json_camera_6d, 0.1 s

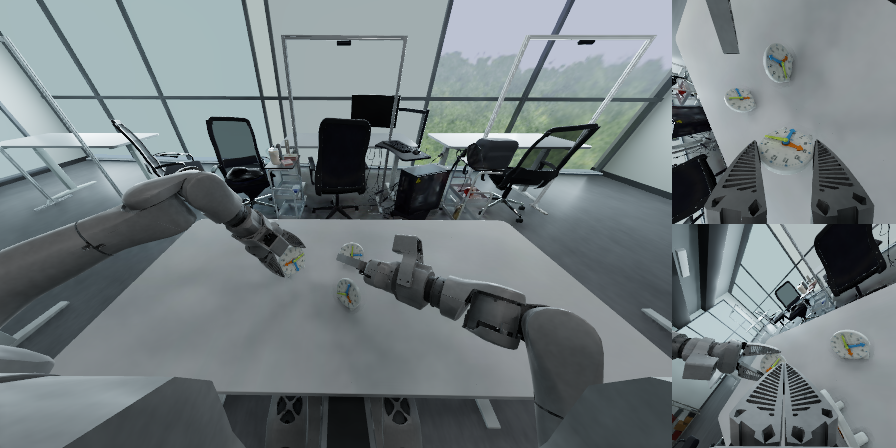R 14 95 540, -70 -12 70, 64 32 70, 0. L -142 114 619, 32 54 78, -54 78 -32, 99. Base. Camera 576, 0 -81 -59
{"right": {"position": [0.014, 0.095, 0.540], "rotation": [0.311, -0.939, 0.146, 0.641, 0.321, 0.697], "gripper": 0.000}, "left": {"position": [-0.142, 0.114, 0.619], "rotation": [0.779, 0.317, -0.541, -0.538, 0.782, -0.316], "gripper": 0.099}, "base": [0.000, 0.000, 0.000]}

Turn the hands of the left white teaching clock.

{"right": {"position": [-0.006, 0.092, 0.560], "rotation": [0.311, -0.939, 0.146, 0.641, 0.321, 0.697], "gripper": 0.000}, "left": {"position": [-0.104, 0.105, 0.603], "rotation": [0.808, 0.290, -0.513, -0.500, 0.797, -0.338], "gripper": 0.068}, "base": [0.000, 0.000, 0.000]}
